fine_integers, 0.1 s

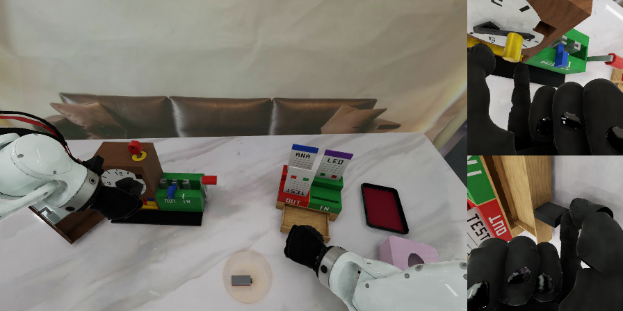R 413 -195 16, 10 -18 -98, -85 -53 1, 0, tips 9 -154 174, 10 -154 165, -8 -135 90, 7 -131 85, 13 -128 73. L 513 261 152, 73 37 -58, -4 -82 -57, 29, tips -27 139 182, -23 174 173, -19 137 89, -7 134 77, 6 123 69. Camera 169 -13 617, 71 0 -70, -1 -100 -1
41345,-19451,1606,26401,-14631,2696,0,918,-15409,17377,1030,-15414,16525,-809,-13517,9025,658,-13144,8520,1318,-12779,7322,51271,26085,15233,-23652,3704,-10076,2942,-2686,13894,18159,-2341,17436,17337,-1864,13710,8868,-725,13356,7749,622,12332,6886

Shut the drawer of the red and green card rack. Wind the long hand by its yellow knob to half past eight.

44402,-20066,1817,26459,-14669,2810,0,857,-15400,17407,1030,-15415,16526,-810,-13517,9024,657,-13145,8519,1316,-12779,7320,52690,25931,15183,-23644,3700,-10072,3011,-2621,13946,18137,-2302,17368,17305,-1865,13710,8868,-729,13358,7743,623,12331,6888
